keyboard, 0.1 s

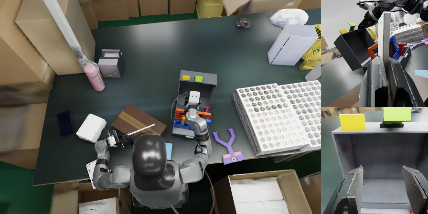R 153 889 553, 13 29 95, 99 2 -15, 45. L -176 953 354, 93 -25 29, 36 34 -87, 6. Camera 1120, -2 88 47, 100 2 0

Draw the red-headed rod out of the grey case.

R> d3 f2 s5 x1 L> x6
